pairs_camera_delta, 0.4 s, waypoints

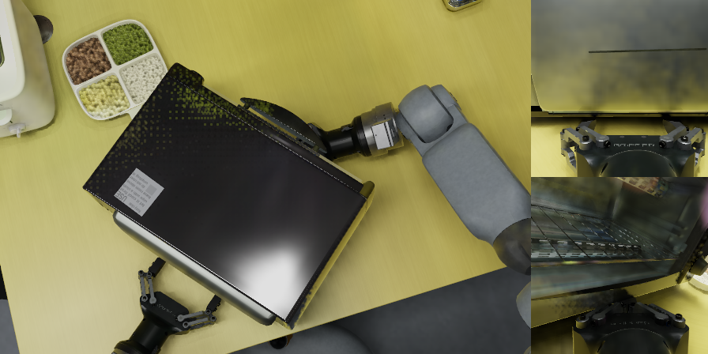R -9 -20 1171, -93 26 26, -29 -95 -9, 0. L -108 143 1129, 50 -73 47, 85 51 -11, 100. Camera 1146, 0 -21 -98

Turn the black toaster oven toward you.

R: position x=-6 y=-3 z=-15 rotation rx=+0.4 ry=-1.1 rz=+0.1 | L: position x=+3 y=-4 z=-8 rotation rx=+0.7 ry=+0.4 rz=+0.2 grip=-1
